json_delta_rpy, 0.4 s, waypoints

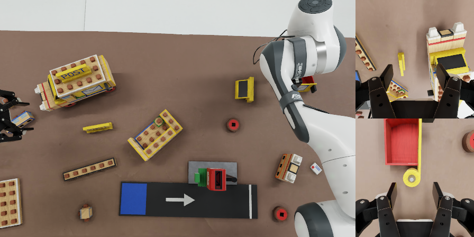R 720 -406 86, -20 -28 -94, -97 -5 22, 57. L 560 442 189, 14 -31 -94, 98 20 8, 73. Camera 450 10 878, 15 -2 -99, 0 -100 2

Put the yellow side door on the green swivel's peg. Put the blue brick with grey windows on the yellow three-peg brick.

{"right": {"position": {"x": 3.6, "y": -0.7, "z": 2.8}, "rotation": {"roll": 0.7, "pitch": -0.6, "yaw": -0.8}}, "left": {"position": {"x": -8.3, "y": 63.1, "z": -20.0}, "rotation": {"roll": -6.2, "pitch": -0.3, "yaw": 12.4}, "grip": 0.84}}
